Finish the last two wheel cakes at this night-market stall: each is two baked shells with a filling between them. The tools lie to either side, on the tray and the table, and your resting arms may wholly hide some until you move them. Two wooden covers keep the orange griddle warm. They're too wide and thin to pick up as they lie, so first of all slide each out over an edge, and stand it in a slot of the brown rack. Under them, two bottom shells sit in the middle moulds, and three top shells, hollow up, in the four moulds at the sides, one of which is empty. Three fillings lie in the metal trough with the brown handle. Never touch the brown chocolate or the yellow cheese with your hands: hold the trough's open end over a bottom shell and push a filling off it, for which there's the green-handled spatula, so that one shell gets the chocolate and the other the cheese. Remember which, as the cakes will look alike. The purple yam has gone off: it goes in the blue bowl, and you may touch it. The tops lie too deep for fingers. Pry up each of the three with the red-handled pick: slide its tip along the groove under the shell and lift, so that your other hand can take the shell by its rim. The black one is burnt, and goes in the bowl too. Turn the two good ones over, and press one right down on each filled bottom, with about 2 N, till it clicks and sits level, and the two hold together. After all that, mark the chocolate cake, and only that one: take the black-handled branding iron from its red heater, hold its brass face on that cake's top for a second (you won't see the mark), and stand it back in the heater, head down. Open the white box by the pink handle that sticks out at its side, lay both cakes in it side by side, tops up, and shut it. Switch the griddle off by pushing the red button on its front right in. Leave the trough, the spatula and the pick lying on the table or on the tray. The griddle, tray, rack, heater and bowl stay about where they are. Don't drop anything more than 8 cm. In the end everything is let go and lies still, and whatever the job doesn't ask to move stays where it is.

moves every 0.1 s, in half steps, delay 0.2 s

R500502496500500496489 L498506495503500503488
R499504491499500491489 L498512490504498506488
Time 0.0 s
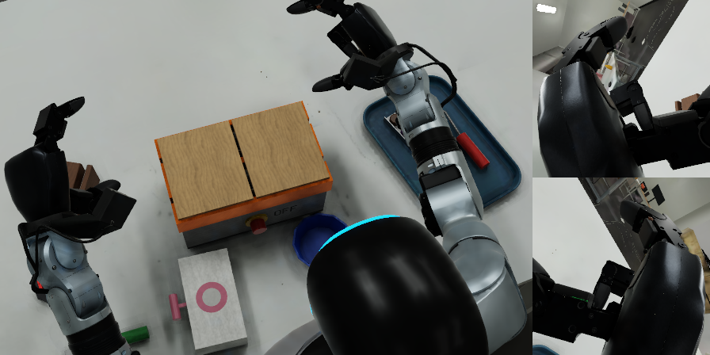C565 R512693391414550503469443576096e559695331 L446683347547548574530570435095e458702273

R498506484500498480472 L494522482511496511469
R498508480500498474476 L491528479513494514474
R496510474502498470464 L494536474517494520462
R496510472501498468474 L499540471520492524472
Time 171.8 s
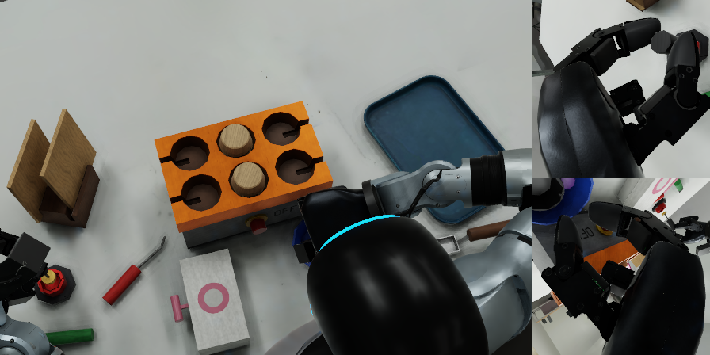C565 R519719330485592535416508446018e584673329 L421712318550578537559500420017e455701265

hold
hold
hold
hold
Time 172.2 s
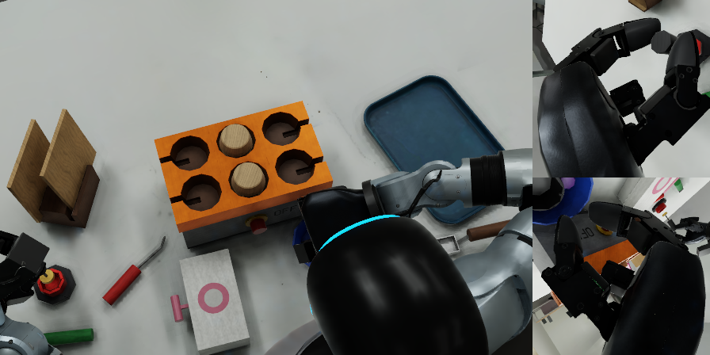C565 R519719330485592535416508446018e584673329 L421711318550578537559501419017e455700265

L501504498502500501490
L501508498503500503490
L503516499505502504490
L504522502505502504490
L502518501
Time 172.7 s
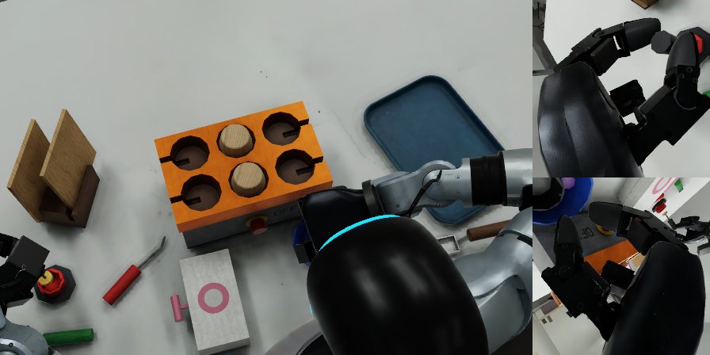C565 R519719330485592535416508446018e584673329 L420712318549579538559502420017e455701264

L502518501
L501518503
L502520501
L502522501
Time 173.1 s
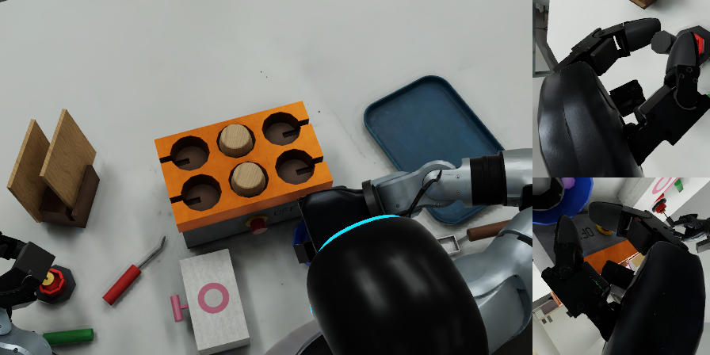C565 R519719330485592535416508446018e584673329 L420714318547579539559505419017e457702264

L504524502
L502526501
L503524499
L503514499
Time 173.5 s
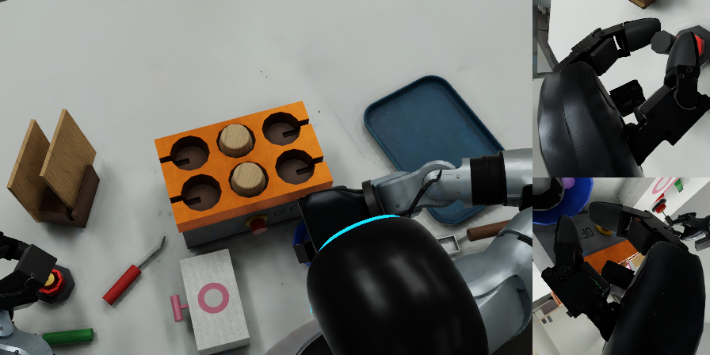C565 R519719330485592535416508446018e584673329 L420716318547579540558507419017e457702264

L502506501
L502506501
L502506501498500499514
L502506501498500499509
L502504501498500499522
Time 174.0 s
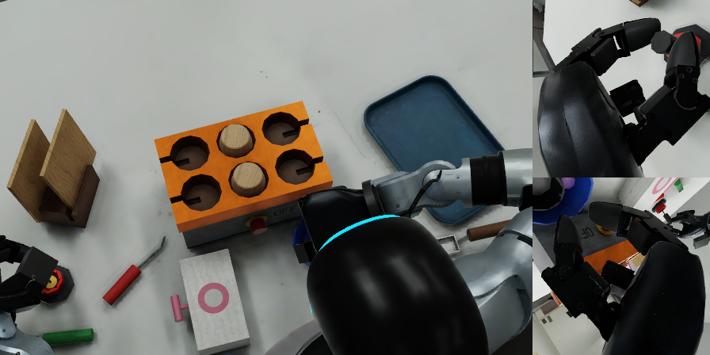C565 R519719330485592535416508446018e584673329 L420718318548578540559505419017e457703264

L502502501498500499520
L502500501500500500516
L502500501500500500512
L500500500500502500509
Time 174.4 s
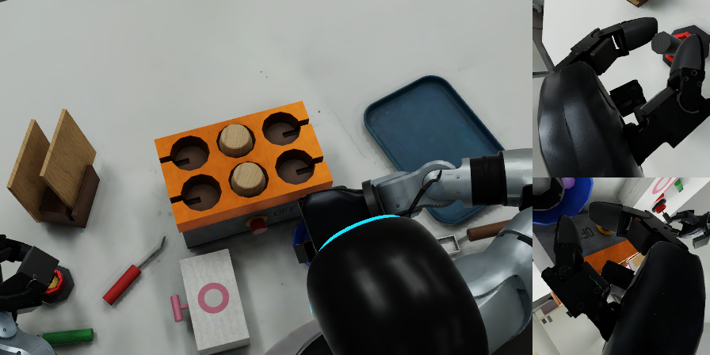C565 R519719330485592535416508446018e584673329 L421718318548578540559505419027e457703264

L500498500500500500507
L500498500500500500506
L500498500500500500506
L500498500500500500505
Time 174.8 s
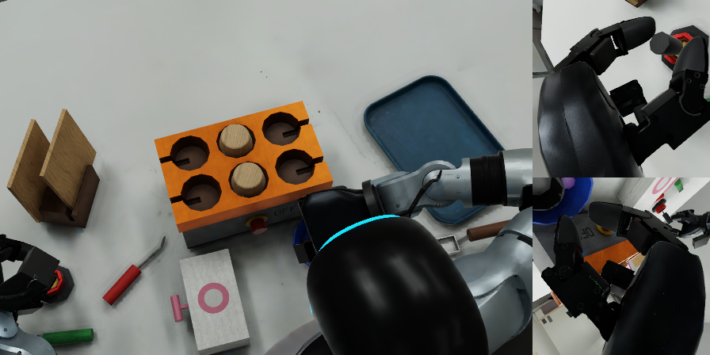C565 R519719330485592535416508446018e584673329 L421719318548578540559505419031e457703264

L500498500500500500505
L493486495500500500505
L489474491500500500505
L479452483502500501505
L474436478503500499505
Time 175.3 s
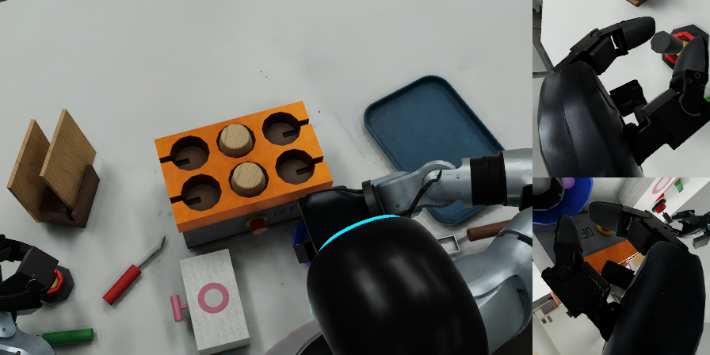C565 R519719330485592535416508446018e584673329 L420718317548579539558504419032e457702264

L517456475501510507514
L563488474500518515514
L601516477499526517518
L614522483503530514515
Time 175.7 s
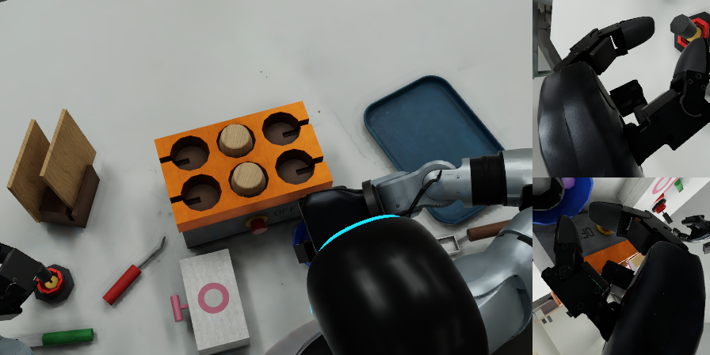C565 R519719330485592535416508446018e584673329 L420710313546581536556505417035e456700261

L616530482503532503514
L618536483502534496511
L620536483501532481509
L623538482502530470508
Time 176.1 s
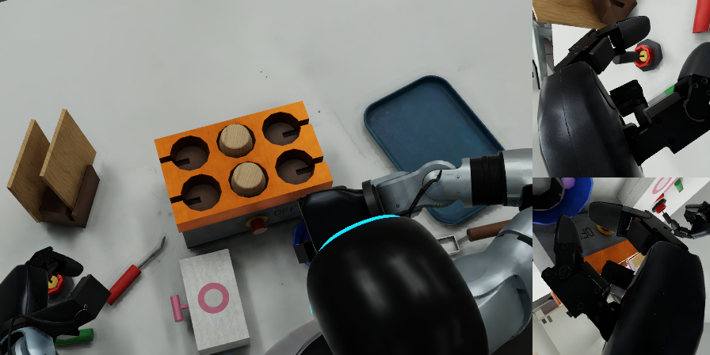C565 R519719330485592535416508446018e584673329 L439716309548583528541507409045e466708253

L599530486502524468507
L579522488501518472506
L546512493501510483505
L524506495499506491505
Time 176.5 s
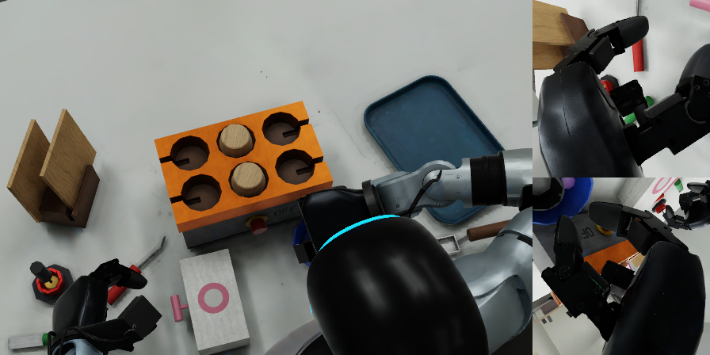C565 R519719330485592535416508446018e584673329 L458722306563575520527502404048e476711248

L510502498500502496505
L510502498500502496505
L507502499502502496505
L507502499502500496505
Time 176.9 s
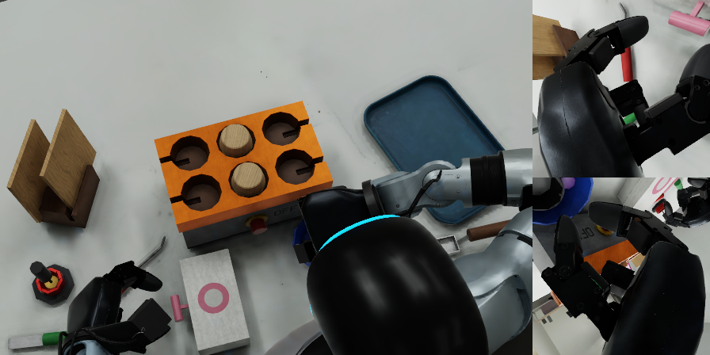C565 R519719330485592535416508446018e584673329 L461723306567572517524501403049e478711248

L505502498502500496505
L503502499499500497505
L500502500501500498505
L500502500501500498505
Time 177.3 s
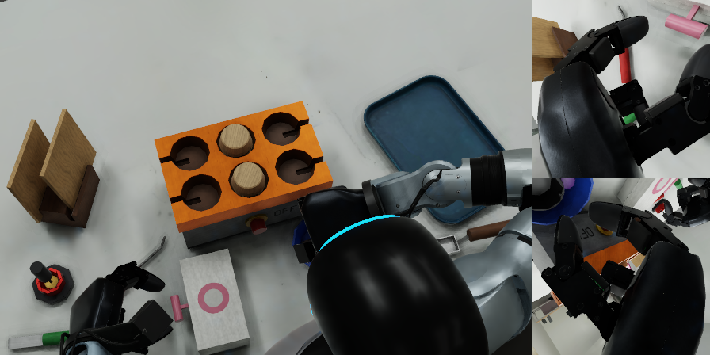C565 R519719330485592535416508446018e584673329 L462723306568571517524501403049e479711247

L500500500500500500505
L500500500500500500505
L500500500500500500505
L504506500500500500505
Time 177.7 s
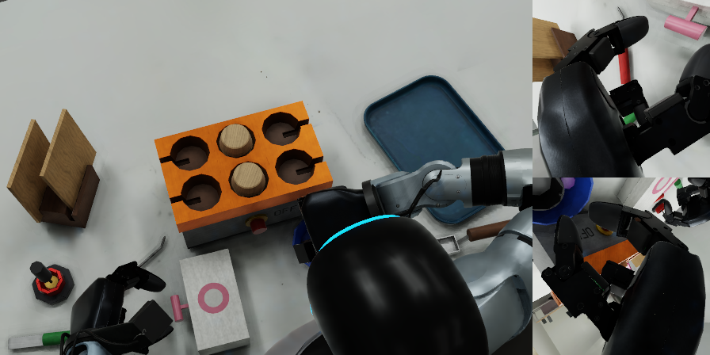C565 R519719330485592535416508446018e584673329 L462723306569571518523501403049e479711247

L508510501500500500505
L514516504
L514518504
L512520503497498501500
L508514501
L508514501497500501496
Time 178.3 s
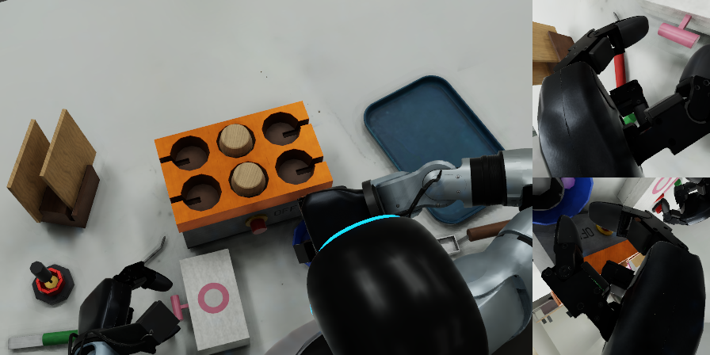C565 R519719330485592535416508446018e584673329 L465725306569570518524502403049e481712247

L510514502
L512516503
L510514502
L506510500497500501474
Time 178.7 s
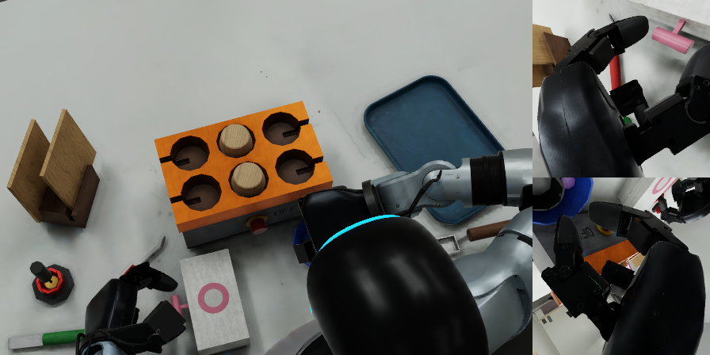C565 R519719330485592535416508446018e584673329 L466727307569570518524502403049e482712247

L503506499497500501474
L502504501497500501481
L502504501497500501490
L500504500499500502490
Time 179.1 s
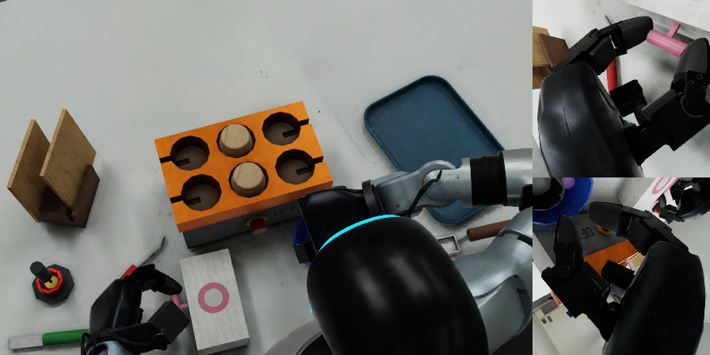C565 R519719330485592535416508446018e584673329 L467728307569570518524501403036e483712247

L502502501499500502490
L500502500
L501502498
hold
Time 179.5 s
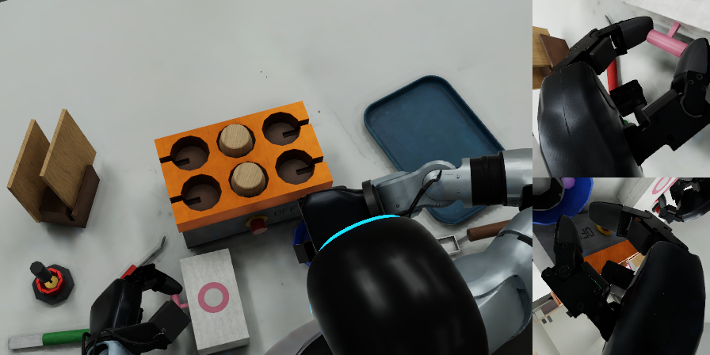C565 R519719330485592535416508446018e584673329 L467728307568571518524502403036e483712247

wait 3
L503496499500500496490
L503490499501500492490
L506472500503500484490
L508456501506500476490
L515442506511502470490
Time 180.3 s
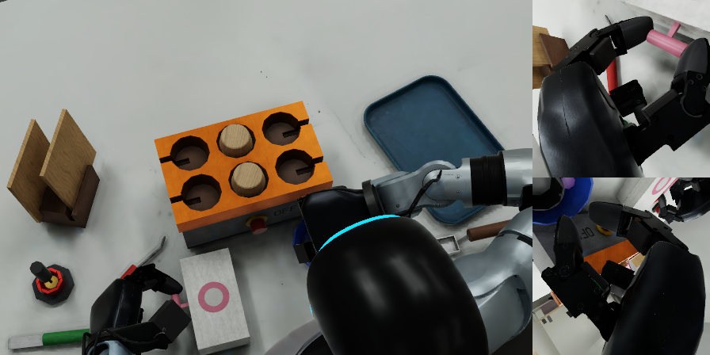C565 R519719330485592535416508446018e584673329 L468728307570570518524500403036e483712247

L522436509513502469490
L530438511514500467490
L538442512514500467490
L544448514514502467490
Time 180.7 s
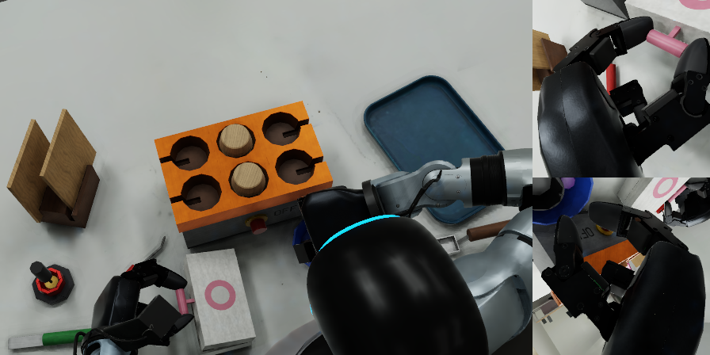C565 R519719330485592535416508446018e584673329 L470720307580556520525499403036e483713249

L548452514513504469490
L555460514513504469490
L558466516511504470490
Re500500500 L539478510509504480490e515500500
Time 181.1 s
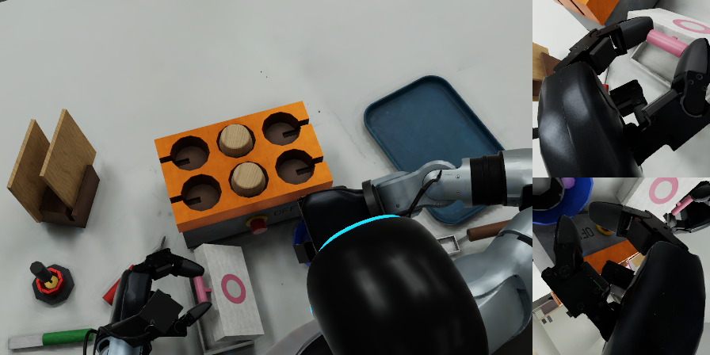C565 R519719330485592535416508446018e584673329 L478713310589538524526500403036e487714251

L539486510504504491490
Re500500500 L527490507e502498490
Re500500500 L519492506e498498490
L524494506
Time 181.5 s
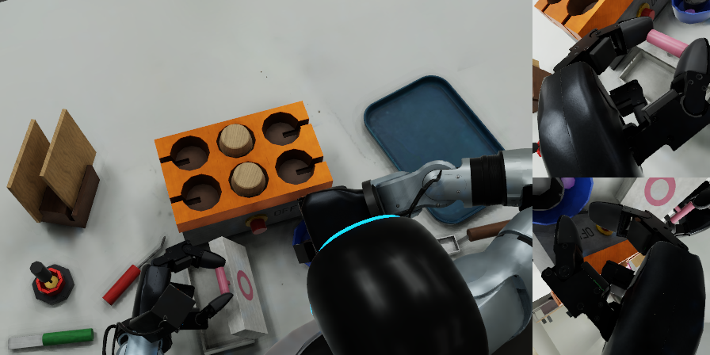C565 R519719330485592535416508446018e584673329 L485710311593527524525500403036e491714251

L526494506503500497490
Re500500500 L520494504e505498493
L519498506
Re500500500 L516498504e497498492
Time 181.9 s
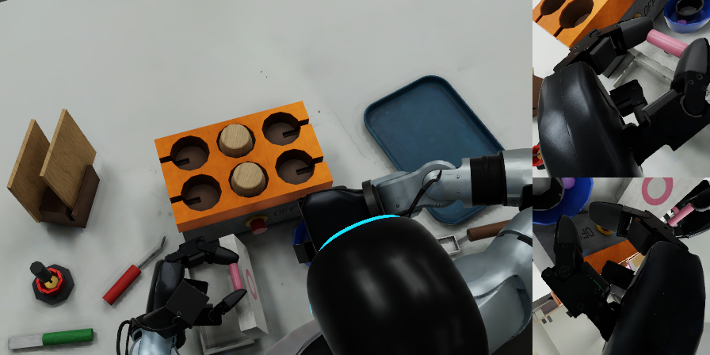C565 R519719330485592535416508446018e584673329 L489709312593526524525500403036e492714250

L521500507
L522502505
Re500500500 L516502504e500498494
L514502504
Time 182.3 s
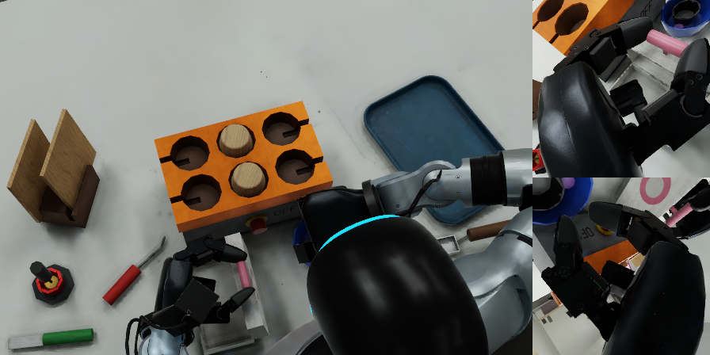C565 R519719330485592535416508446018e584673329 L491709313594526524525501403036e492713249

L510500502
L512502503
L514506504
Re500500500 L509504504e502498496
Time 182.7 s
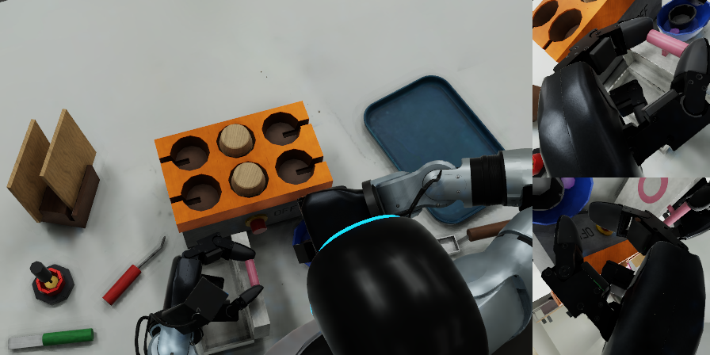C565 R519719330485592535416508446018e584673329 L494710314594526524524502403036e493713248

L509506504
L512508503
L512508503
L506506502
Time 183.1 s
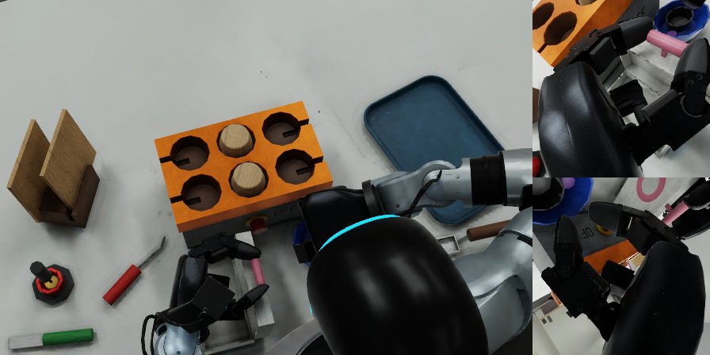C565 R519719330485592535416508446018e584673329 L496710314594525524524502403036e494713247

L502504501
L500504500500500500522
L500504500500500500522
L500502500498500499515
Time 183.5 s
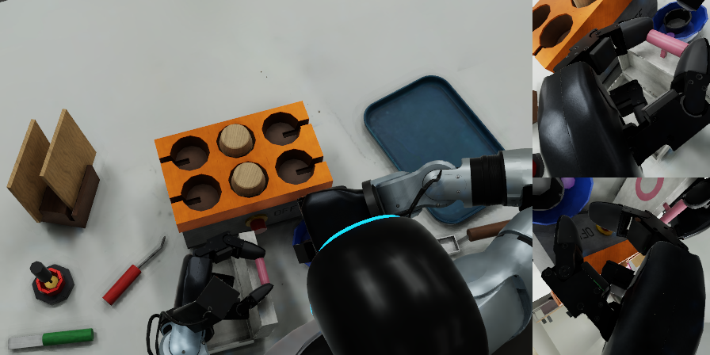C565 R519719330485592535416508446018e584673329 L497710315594525524524502403036e494713247

L502496501502500501511
L502494501502500501509
L501494503504502502507
L502496501502502501506
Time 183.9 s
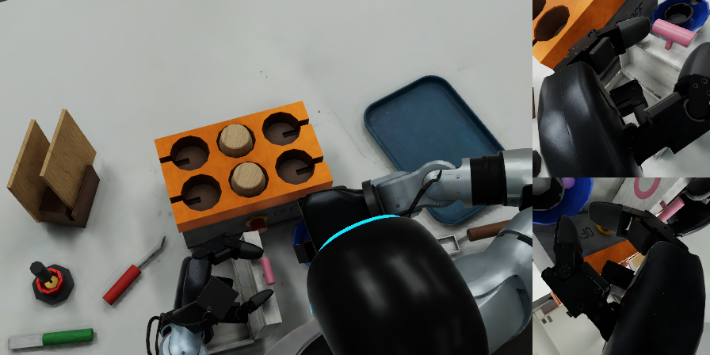C565 R519719330485592535416508446018e584673329 L497712314594526524525500403045e495713247

L502498501502502501506
L500500500500500500505
L500500500500500500505
L500500500500500500505
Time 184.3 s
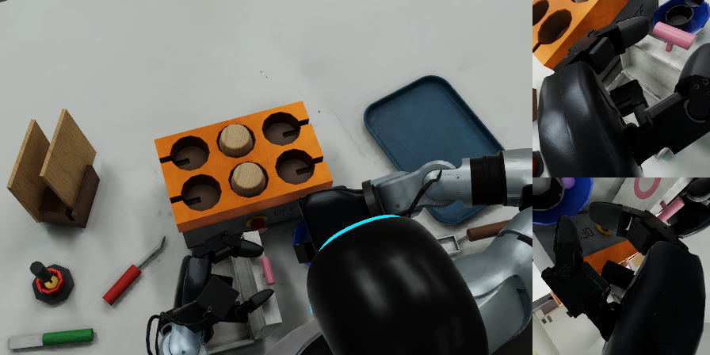C565 R519719330485592535416508446018e584673329 L497711315593526524525501403047e494713247

L500500500501500498505
L500500500500500500505
R503484508498504499500 L486496496500500500505
R508468517496508498500 L473494493498500499505
R516436533491516501500 L465484500502508516507
R524414547487522501500 L465474507504516532507
R528404557483526508500 L482472523507524551508
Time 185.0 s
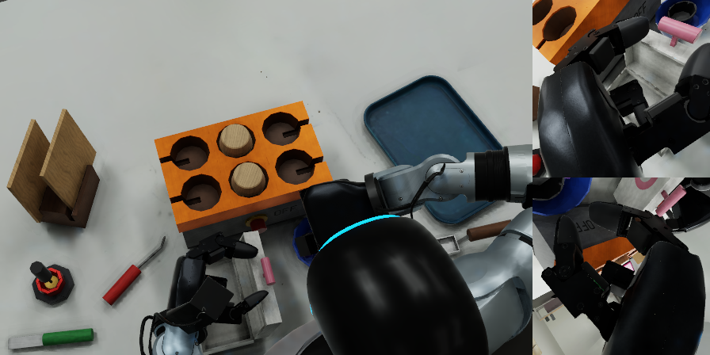C565 R520715332487593535415508448018e585670328 L494711314593528523524502403047e491713248

R529404560479526515500 L499476534507526560508
R532410568479524528500 L508482542507528566509
R533412577481520540500 L510484548506528568508
R530434567487514540500 L505486554506526568507
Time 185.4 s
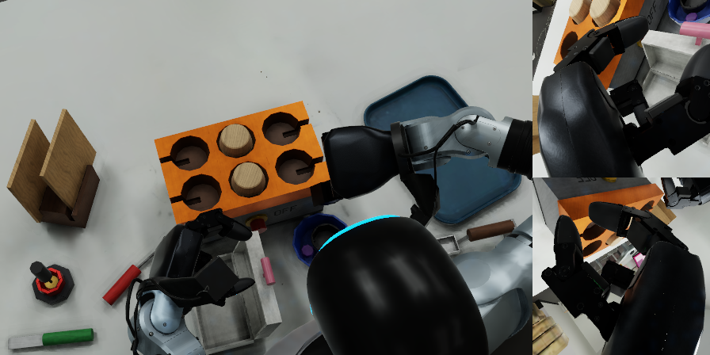C565 R526700342488595529408500461018e588662325 L492705319583555510504512401050e477713257

R524450556493510536500 L502488562505524565507
R515470532499506523500 L497492568504524567506
R508484517500504511500 L495492574506524568506
R503494508 L490492580508524568505
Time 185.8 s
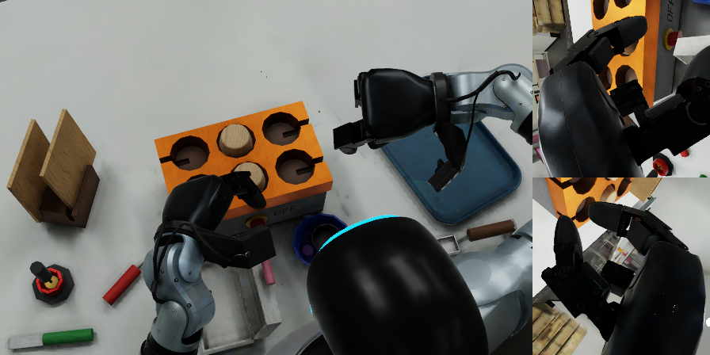C565 R530690353471593524407479469018e588660324 L494702328554584500478514404052e465707274

R502494505 L488490586508524568505
R502494505 L486490574506518557505
R500494504 L485490561505512544505
R500496504 L486492538505504524505
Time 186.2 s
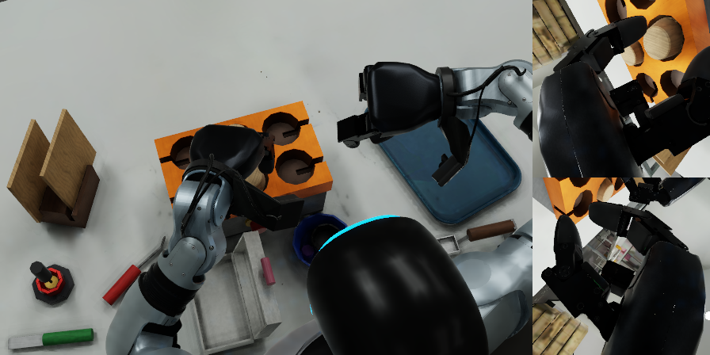C565 R531689354469592523408476470018e588660324 L495700341515599498455505411053e460696290

R501498503 L488488523505500509505
L489484515506496500505
L489480515507494499505
L490480513507494499505
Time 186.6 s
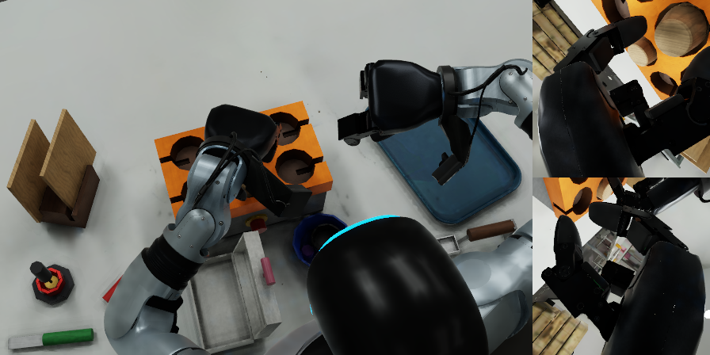C565 R531689354469592524407476470018e588660324 L494701346499600496449496414053e461691295

L490480513507494499505
L491484511507496499505
L494488508505496498505
L496494505503498499505
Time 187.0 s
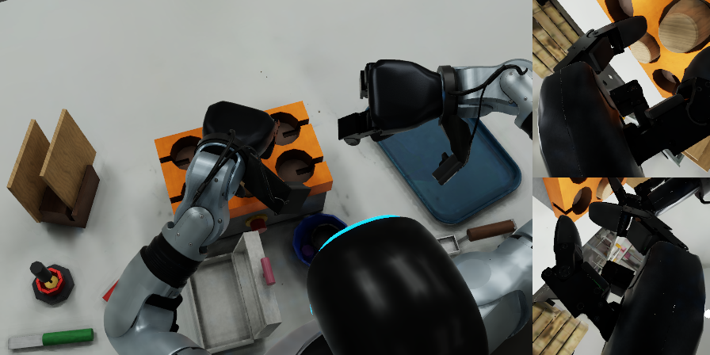C565 R531689354468592524408476471018e588660324 L494700347500600498450498413053e461691295

L497496501502500501505
L500498500500500500505
L500500500500500500505
L500500500500500500505
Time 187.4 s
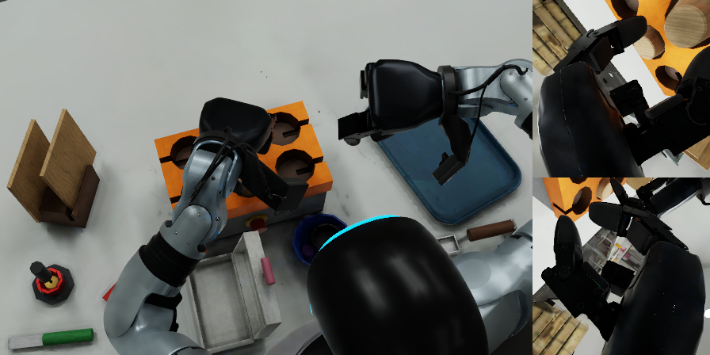C565 R531689354468592524408476471018e588660324 L493699347500600500451500413053e461691295

L500500500500500500505
L500500500500500500505
L501510498500500500505
L501518498502500501505
L501530498
L503536497
L503536497499502502493
L503532499499502502493
L503520499499502502492
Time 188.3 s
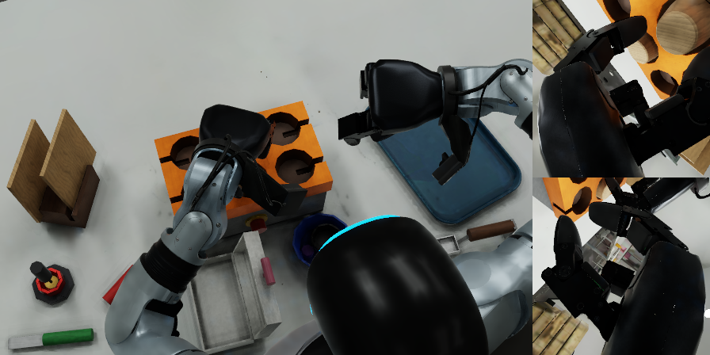C565 R531689354468592524408476471018e588660324 L493703347500600501452501413053e461693293

L503508499500500500493
L503502497498500499479
L503498497498500499481
L504498495498502499487
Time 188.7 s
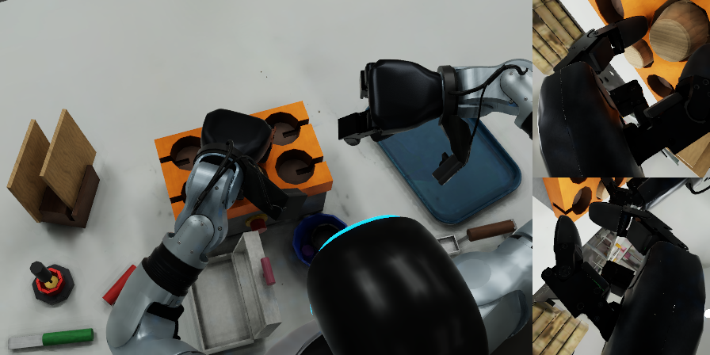C565 R531689354468592524408476471018e588660324 L493706348499600501451501413046e461694293

L503498497498502499491
L506492496500502500491
L507488494500502500491
L504476495
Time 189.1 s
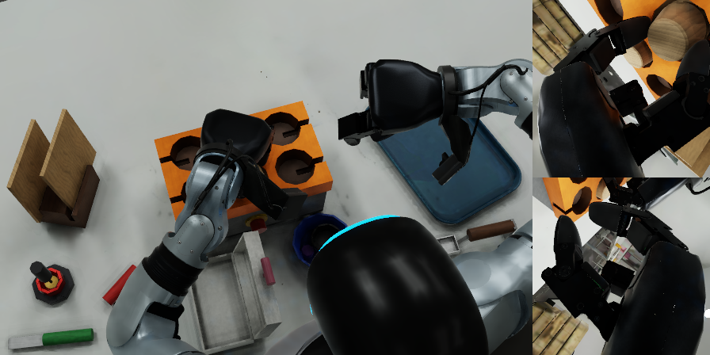C565 R531689354468592524408476471018e588660324 L493706347499600500452500412040e461694293

L503466497
L503452497
L504444495
L504462495
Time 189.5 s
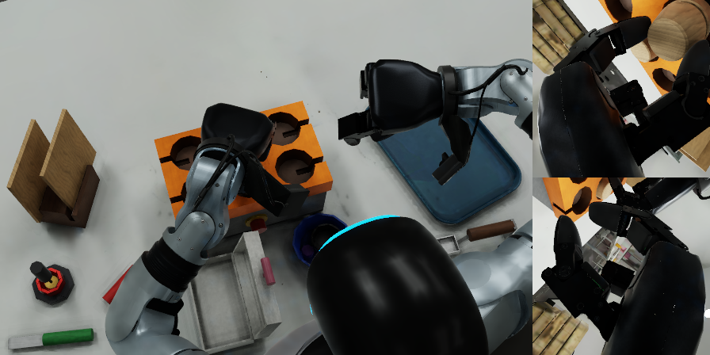C565 R531689354468592524408476471018e588660324 L493701347498600502452500413040e461692294

L502486494
L502500494
L502500496
L502502496
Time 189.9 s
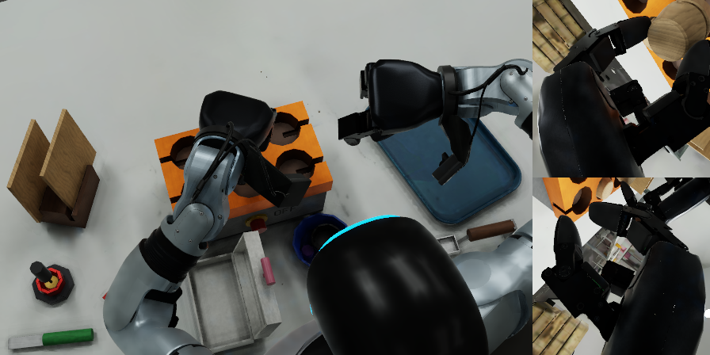C565 R531689354468592524408476471018e588660324 L493695347498600502452501412040e461689297

L502502496
hold
hold
hold
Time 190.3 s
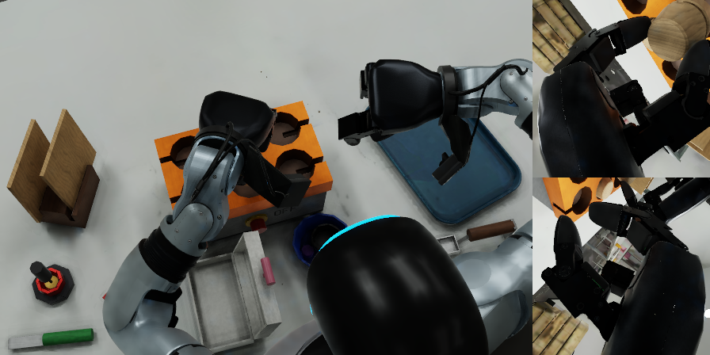C565 R531689354468592524408476471018e588660324 L493695347499600501451500413040e460689297

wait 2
L492500477500500494490
L483498454502500490490
L467496419505496489490
L458492398506492492490
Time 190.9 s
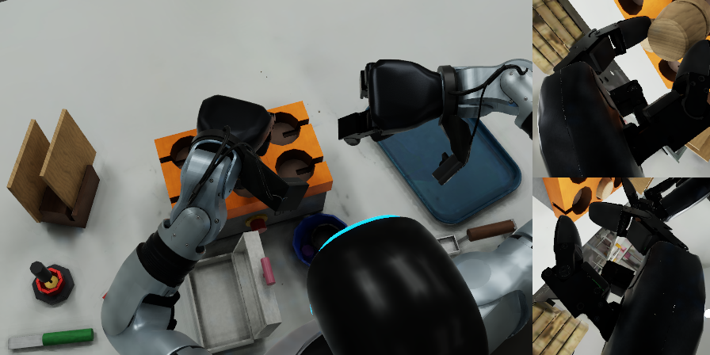C565 R531689354468592524408476471018e588660324 L492695345501600500452501412040e459690294

L459524396505490498490
L467556408503490503490
L475586426502490510490
L477596441505490513490
